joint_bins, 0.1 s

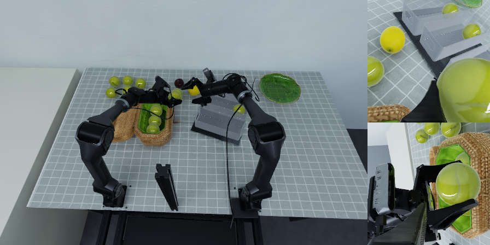R joints 13 111 -92 62 62 1, 407 -22 240, 16 83 -53, -12 -52 -85, 91. L joints -14 104 -74 -71 42 76, 420 44 191, 38 -76 -53, -77 -58 28, 61. Camera -166 -21 934, 52 2 -86, 3 -100 -1

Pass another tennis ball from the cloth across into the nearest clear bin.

128 128 128 128 128 128 236 128 128 129 127 127 129 77
